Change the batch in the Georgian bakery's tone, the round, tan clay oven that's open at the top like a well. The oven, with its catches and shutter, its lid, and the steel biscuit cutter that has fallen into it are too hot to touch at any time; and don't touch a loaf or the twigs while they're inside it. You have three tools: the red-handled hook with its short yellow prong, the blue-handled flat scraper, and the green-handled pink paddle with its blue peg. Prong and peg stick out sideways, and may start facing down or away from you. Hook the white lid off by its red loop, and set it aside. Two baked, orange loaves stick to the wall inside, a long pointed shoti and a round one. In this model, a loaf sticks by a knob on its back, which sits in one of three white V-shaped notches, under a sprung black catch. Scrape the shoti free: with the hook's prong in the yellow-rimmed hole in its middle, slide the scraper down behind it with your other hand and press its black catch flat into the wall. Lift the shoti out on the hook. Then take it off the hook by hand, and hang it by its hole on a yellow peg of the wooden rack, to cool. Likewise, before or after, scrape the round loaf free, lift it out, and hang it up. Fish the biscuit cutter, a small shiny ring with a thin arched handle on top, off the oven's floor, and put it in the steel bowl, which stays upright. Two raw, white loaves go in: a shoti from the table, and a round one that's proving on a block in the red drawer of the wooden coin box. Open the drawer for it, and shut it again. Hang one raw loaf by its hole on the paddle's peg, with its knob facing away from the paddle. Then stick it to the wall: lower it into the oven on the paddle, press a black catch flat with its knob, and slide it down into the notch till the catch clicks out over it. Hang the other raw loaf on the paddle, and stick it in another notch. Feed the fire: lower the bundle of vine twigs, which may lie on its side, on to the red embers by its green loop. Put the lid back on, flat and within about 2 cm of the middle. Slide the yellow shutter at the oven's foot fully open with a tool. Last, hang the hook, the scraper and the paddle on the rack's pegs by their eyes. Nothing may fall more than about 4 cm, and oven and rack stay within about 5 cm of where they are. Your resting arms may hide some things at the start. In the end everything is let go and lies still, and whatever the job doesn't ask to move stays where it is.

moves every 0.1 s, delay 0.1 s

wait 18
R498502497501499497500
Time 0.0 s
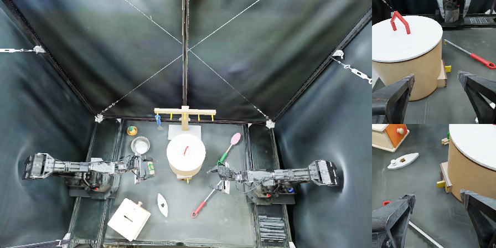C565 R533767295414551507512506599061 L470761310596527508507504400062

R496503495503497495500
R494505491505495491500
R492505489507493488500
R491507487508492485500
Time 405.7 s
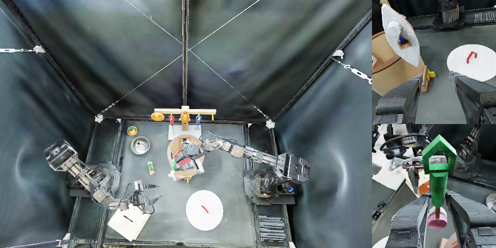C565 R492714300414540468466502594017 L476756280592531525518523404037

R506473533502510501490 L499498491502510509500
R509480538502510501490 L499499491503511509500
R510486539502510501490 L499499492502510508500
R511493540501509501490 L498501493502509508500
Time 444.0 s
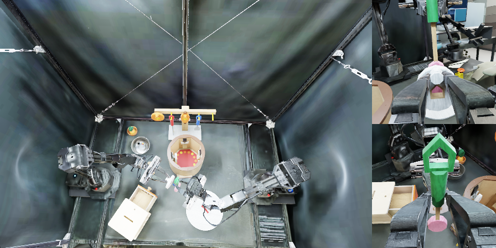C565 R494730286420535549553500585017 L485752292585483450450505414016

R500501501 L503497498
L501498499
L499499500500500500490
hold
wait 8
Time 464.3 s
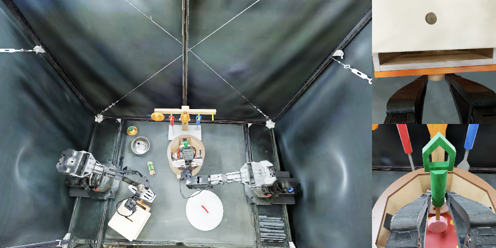C565 R506760339495536593600502505017 L445802274485595471415502552023

R500497500 L488501485
R500497500 L489501488
R500498500 L491501491
L492500492
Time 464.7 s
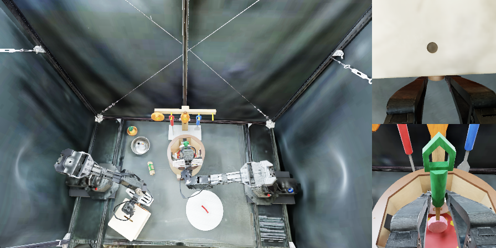C565 R505759339495535594600502505017 L443802270485594471415502552023

L491500491
L491500491500501501490
L492501493
L493501496
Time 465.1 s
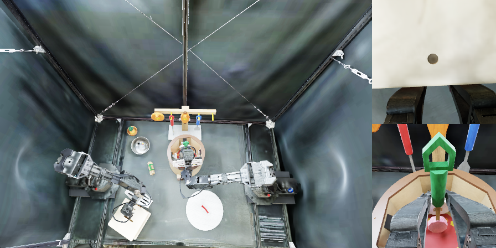C565 R505759339495535594600502505017 L442802269485595471415502552023

L495500497
L497499497
L497500497
L497500497
L497499497
L497499497
L497500497
L497499497
L497499497
L497500497
L497500497
L497500497
L497499497
L497499497
L497500497
R500490494 L497500497500501500516
R499480488 L497500497500501500516
R499469487 L499489497500502500514
R497463489 L500478497501503500500
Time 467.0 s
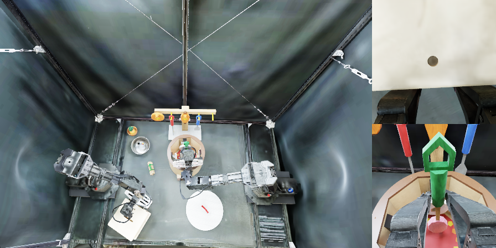C565 R506754337495534594600499505017 L441801269484594471415501553037

R498455494 L505468502501501499500
R499447498 L508465508501498498500
R499447498 L507475512501493498500
R499450499 L506486514502489497500
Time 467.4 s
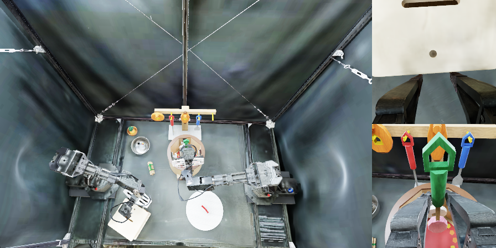C565 R506738336495534594600499505017 L443791270485595472414501551038

R499460499 L504494512502489497500
R498460499 L505494512502487497500
R497458498500499503490 L506494514503485497500
R497460498500499503490 L507494514503486496500
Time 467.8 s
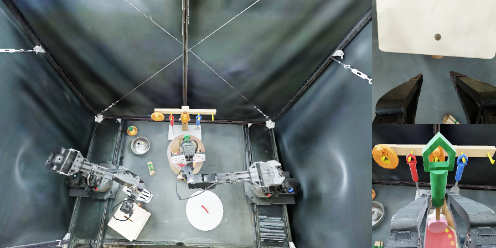C565 R506725335495534594600499505017 L445788274493596473407503537038

R495464499 L508493516503484495500
R493468499501499501490 L509491518503481495500
R501479506501501500490 L510489521503479494500
R510488514500503500490 L511489521504478493500
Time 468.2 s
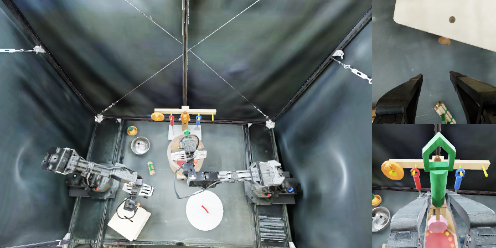C565 R506714336495534594600500506017 L449784280504597476402508517038

R519497523500503500490 L510490520503480493500
R527500531500504500490 L509492518503483494500
R524503530500503500490 L506494515502486496500
R524504528500503500490 L505495514502487496500
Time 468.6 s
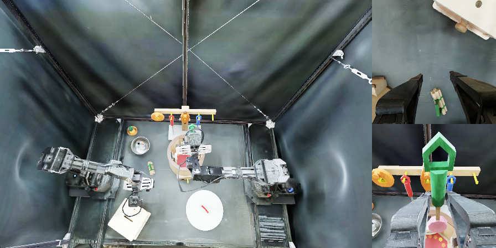C565 R515713344499534594600499501017 L453781286515597481401515496038

R525503528500503500490 L506494514502486496500
R528503530500504500490 L507494515502486495500
R528509530501504500490 L510490516502485494500
R527515530501504501490 L514486518502483492500
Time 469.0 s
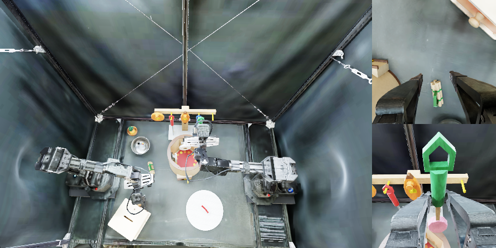C565 R525714353503533594600499497017 L455778290523596486404520479038

R518514522 L513487514502486493500
R513522517500502500490 L513487515502487493500
R511530515 L512487516502486493500
R509531514 L511489515501486493500
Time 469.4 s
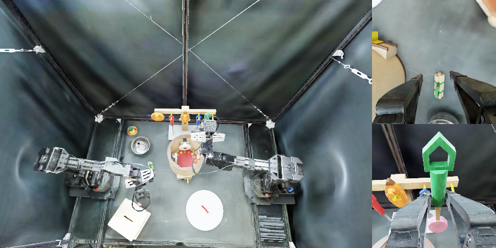C565 R532721358506533594600499494017 L458775295531595492411526463038

R508534511 L510489515501487493500
R506539506499500500490 L510490515501487494500
R505544504498499500490 L510489516502486494500
R508543502 L510488517502485493500
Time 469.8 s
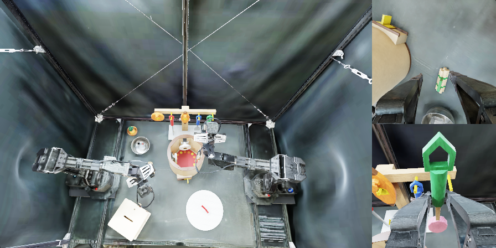C565 R535733360506534594600500494017 L461772300537593499419531449038

R511543500 L510488517502485493500
R513542499499499499490 L510488517501486493500
R515539503 L510487520502484492500
R518538507 L512484523502481490500
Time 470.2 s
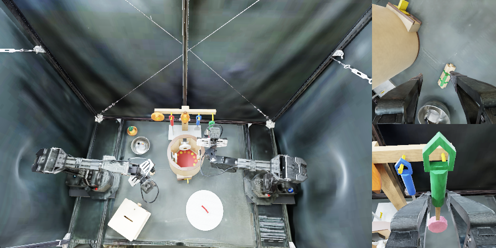C565 R540746360504535593600500495017 L463770305542591507432536436038

R512536514500501498490 L512483525502480490500
R505534518500501497490 L512482526502479489500
R499531518500500497490 L511484526502479490500
R498528518 L511486525503480491500
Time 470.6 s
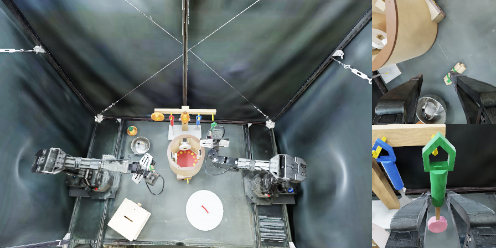C565 R543756364505535594600499495017 L466765313547586519455542421038

R499520512 L512486526503480491500
R500514507 L511486527503480490500
R498505502500500499490 L511485527503480490500
R497500500500500501490 L510484527502480490500
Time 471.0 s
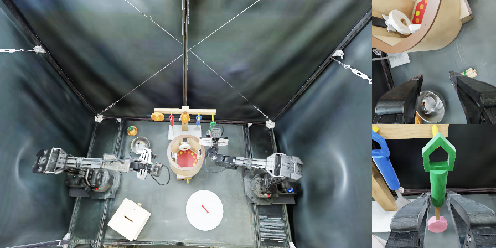C565 R543759367504535594600499496017 L469762322548581533481546413038

R497501501 L511484526502480489500
R497501501 L510485526503480489500
R497502501 L510486526503481489500
R497502501 L511487526503481490500
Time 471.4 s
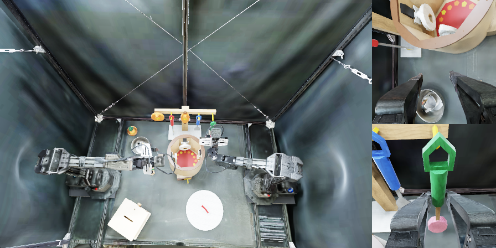C565 R543759367504534594600499496017 L472758330547575545509547412038

R497502501 L511487527503481489500
R497501501 L511488527503480489500
R497502501 L511489526503481489500
R497501501 L511489525503481489500
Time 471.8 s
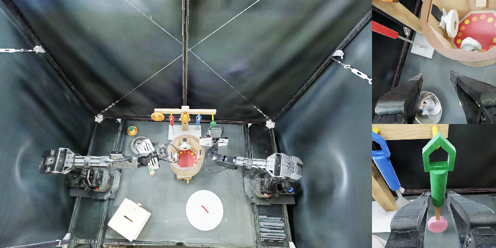C565 R543759367504534594600500496017 L475755338543570557536545418038

R497502501 L511490525503481488500
R497502501 L512491525503481488500
R497501501 L512493525503481488500
R497501501 L512493525504481488500
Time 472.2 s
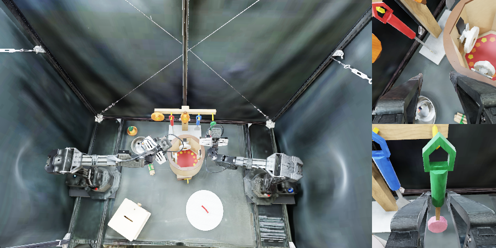C565 R543759367504534594600500496017 L478754346536564567561539431038

R497501500 L512494525504482488500
R497501501 L512494525504482488500
R498502501 L512496525504482487500
R497502500 L512496525504481487500
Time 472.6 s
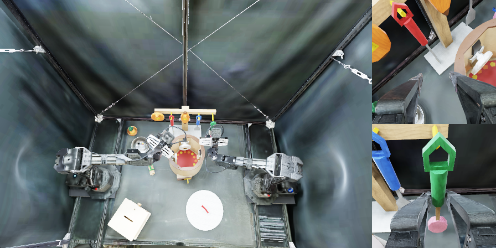C565 R543759367504534594600500496017 L482755353528559576580530448038

R497502501 L512497524504482487500
R497502500 L512497523504482487500
R497501501 L511497524505482487500
R497501501 L510497522505483488500
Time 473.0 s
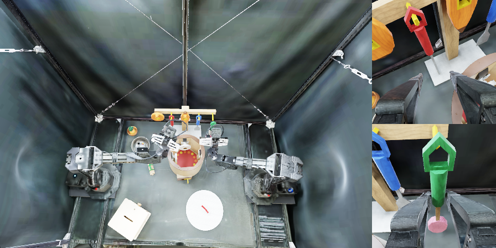C565 R543759367504534594600500496017 L486756360517554582594517469038

R497502500 L507496517504489492500
R497501501 L506494514504491492500
R498502501 L506494514503491492500
R498502501 L505494513503491492500
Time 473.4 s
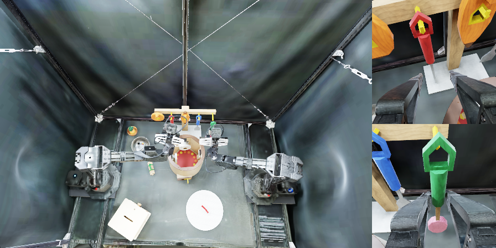C565 R543758367504534594600500496017 L489757365510551585598508483038

R498502500 L504494511503493494500
R498502501 L504494511503494495500
R498503501 L504493510503494494500
R498502500 L503492509503496495500
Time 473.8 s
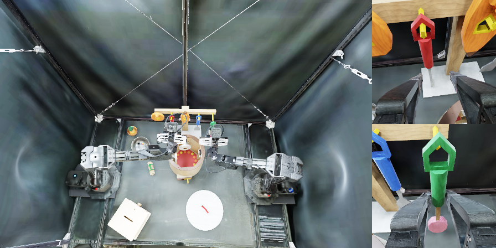C565 R543758367504534594600500496017 L490758368506550586600503492038

R498502501 L501492507503498497500
R498502500 L501492505503500498500
R498502501 L500494504502500499500
R498502501 L499496503502500500500
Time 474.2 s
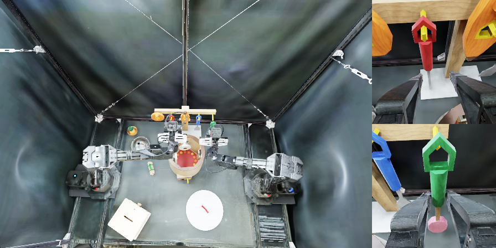C565 R543758367504534594600500496017 L490758368505550587600501494038

R498502500 L499496503
R498503500 L499495503
R498502501 L499494503
R498502501 L499494503
R498502500 L499494503
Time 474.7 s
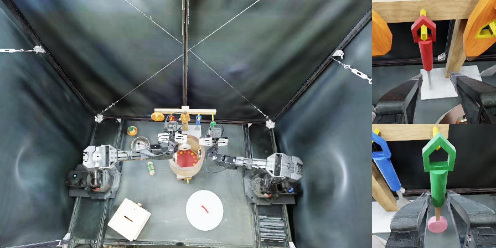C565 R543758367504534594600500496017 L490758369505549587600501494038

R498502501 L499495502
R498502501 L499495502
R498502500 L499495502
R498503500 L498496502
R498502501 L498496502
R498503500 L498496502
R498502501 L499495502
R498503500 L499495502
R498502501 L499496502
R498502500 L499496502
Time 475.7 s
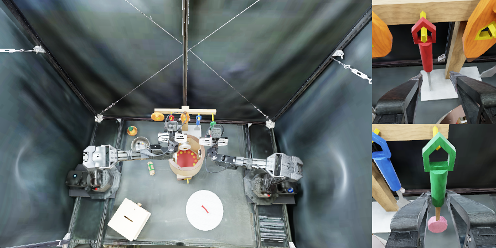C565 R543758367504534594600500496017 L490758369505549587600501494038

R499503501 L498496502
R498502501 L499497501
R498502500 L499496501
R497501505500500501490 L499496501
R496499510501500502490 L499497501
R497500513 L499496501
R499502513500500499490 L499497501
R499502511 L499497501
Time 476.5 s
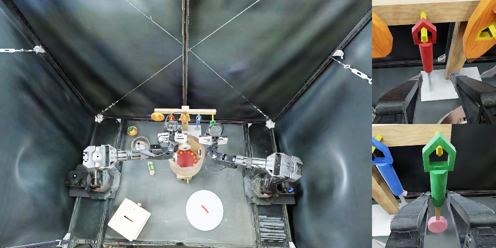C565 R542758369503534594600502496017 L490758369505549587600501494038

R499503510 L499497501
R499502509 L499497501
R499502509 L499497500
R500502510 L500497500
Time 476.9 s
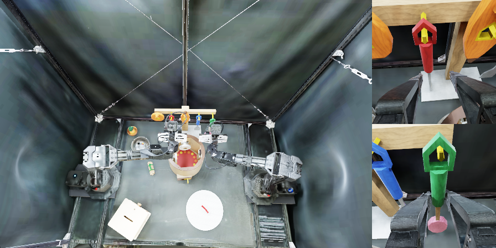C565 R542758371503534594600502497017 L490758369505549587600501494038

R501502511 L500497500
R501502509 L500497500
R501503507 L499497500
R502503505 L500497500
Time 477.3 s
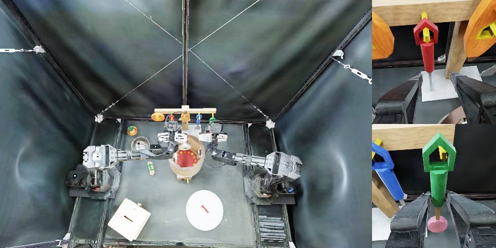C565 R542757373502534594600502497017 L490758369505548587600501494038

R503503504 L500497500
R503504504 L500497500
R502504504 L500497500
R502504504 L500497500
R502504504 L500498500
R502504504
R503504504
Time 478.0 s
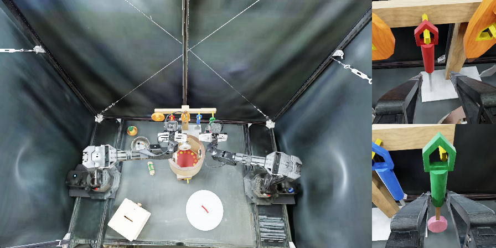C565 R542757373502534594600502497017 L490757369505548587600501494038

R502503503
R502503503
R502503503
R502503502
R502502502
R502502502
R502502502
R502502502
R502502502
R502502502
R502502502
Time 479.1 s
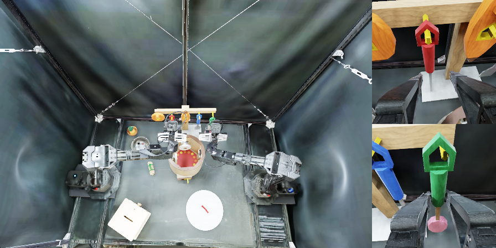C565 R542758373503534594600501497017 L490757369505548587600501494038

R502502501
R498500498
R496500496
R496500496
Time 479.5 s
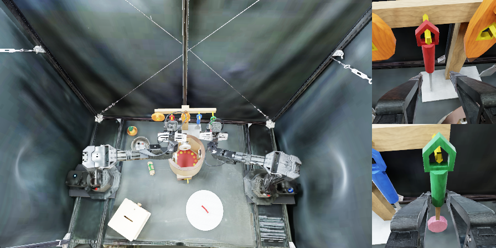C565 R544758375505534594600501495017 L490757369505548587600501494038

R496500496
R496499501500499501490 L499501504500499500500
R495500506 L499501509500497500500
R495499509 L499502509499496500500
R495497509 L499503509499496500500
R495499507 L499504507499496501500
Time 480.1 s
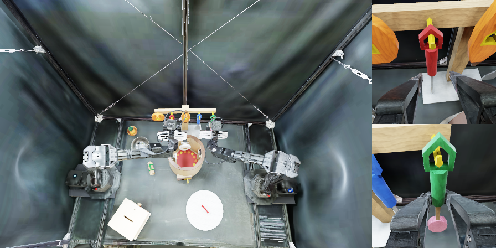C565 R544759378505535594600501494017 L489757372502549587600500497038

R494500505 L500505507499497501500
R497506501 L500504507499497501500
R499511497500499500490 L499504507499497501500
R499510495 L500503505
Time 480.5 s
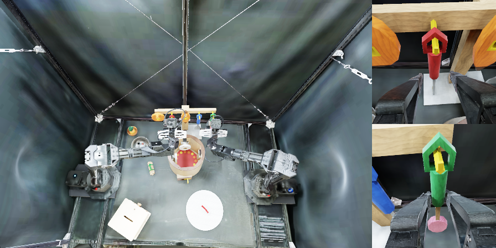C565 R544761380505534594600501494017 L488758374499549587600501501038

R499506495 L502503502
R498504495 L502503500
R496501496500499501490 L502503499
R496500496500499501522 L501503499
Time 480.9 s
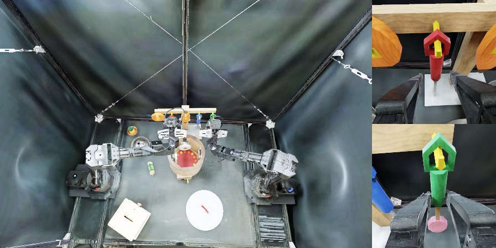C565 R544761380505534594600501495017 L488758374498549587600501502038

R496501496500499501522 L502503500
R496501496500499501518 L502503500
R496500496 L502503500
R497500495 L502503500
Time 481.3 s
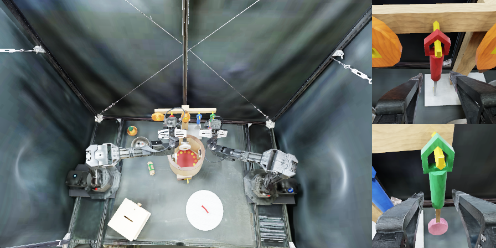C565 R544761380505534594600501495038 L488758374498549587600501502038

R496500496 L502503500
R496500496 L502503500
R498497487 L502503499
R500495479 L501503499
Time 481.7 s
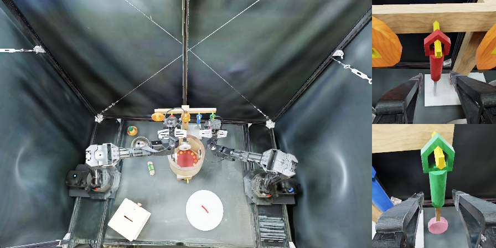C565 R544762380505534594600501494038 L488758374498550587600501502038

R499492473 L502502500
R496490471 L501502500
R497492474500498500500 L501501500
R498494479
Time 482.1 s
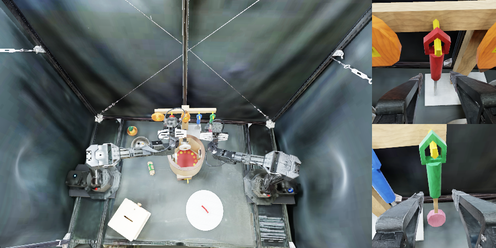C565 R545759373505534594600501494038 L488758374497550587600501502038

R498495483 L502501499
R497496484 L502500499
R497496484
R497496484
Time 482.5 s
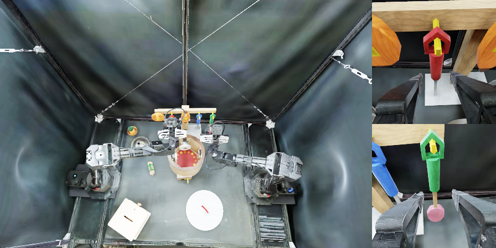C565 R545758370506534594600501494038 L488759374497550587600502502038

R497497487
R498497490
R498498492
R496499495
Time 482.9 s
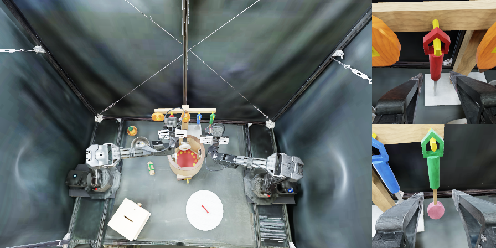C565 R545757369506534594600501494038 L488758374497550587600501502038

R495500497
R494500497
R494499496
R495499496
R495498496
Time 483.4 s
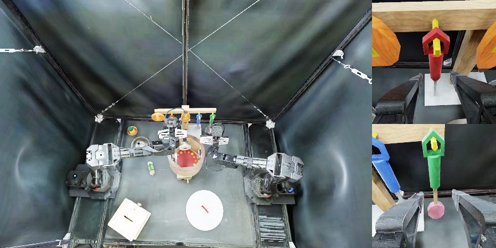C565 R544757368505534594600501494038 L488758374497550587600502502038

R495498496
R495498496
R495498496
R495498496
R495498496
R495498496
R495498496
R495498496
R495498496
R495498496
R496499497
R498495494500495501500 L501502500501501500500
R499491490501492501500 L502505500501502500500
R506486489501487501500 L501509507
R511484490502483501500 L497515514500500502500
R514485490502480502500 L495516517
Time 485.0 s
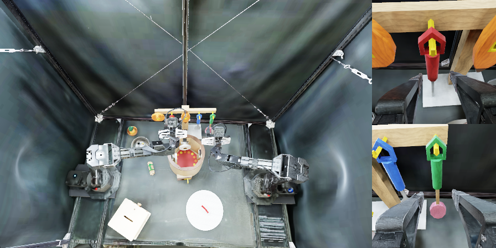C565 R544753365491533594600503508038 L489760375500549587600501500038

R517488491502479502500 L494514518
R516494490501478502500 L497509511
R514500490501478501500 L498506505
R512504489501478500500 L499502501
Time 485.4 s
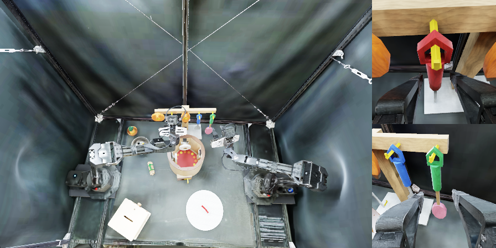C565 R549749362467530589594506533038 L488763380498549587600502501038

R511504489500477500500 L500499499500500500500
R513503486499477499500
R514502484499477499500
R514496479498478497500
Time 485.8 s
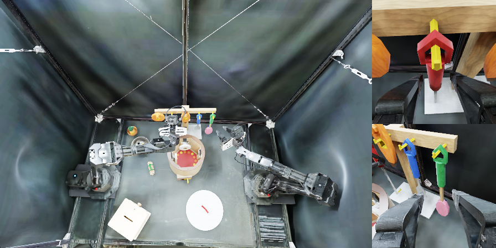C565 R554747358443528577582507557038 L488763380498549587600503501038

R515492475498478494500
R517489469496480491500
R517487466494482491500
R512490474495487492500
